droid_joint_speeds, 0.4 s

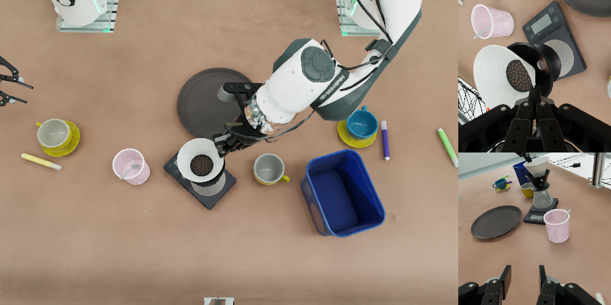R joints 5 0 -32 -139 56 106 -125, 449 -519 231, 15 83 -54, 92 -32 -23, 38. L joints -9 37 -33 -91 2 147 126, 610 8 240, 15 -47 -87, -27 83 -49, 2. Camera 880 28 1038, -32 -1 -95, -1 100 0

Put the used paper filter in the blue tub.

[0.00, 0.00, 0.00, 0.00, 0.00, 0.00, 0.00, 0.58, 0.02, -0.43, 0.19, -0.31, 0.00, 0.06, -0.65, 1.00]
